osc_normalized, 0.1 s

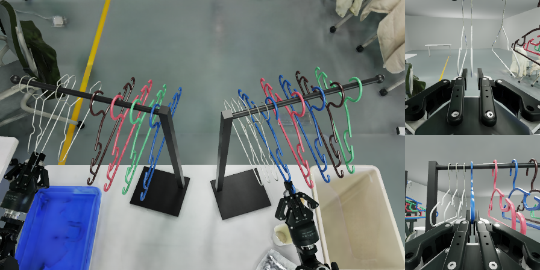R 434 -255 427, 84 30 46, 34 -94 0, 6. L 516 492 420, 98 -18 8, -19 -98 0, 21. Camera 159 -25 1223, 48 2 -88, 2 -100 -1

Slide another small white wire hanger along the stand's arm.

[0.000, 0.000, 0.000, 0.000, 0.000, 0.000, 1.00, 0.016, -0.007, 0.003, 0.000, 0.000, 0.000, 0.50]
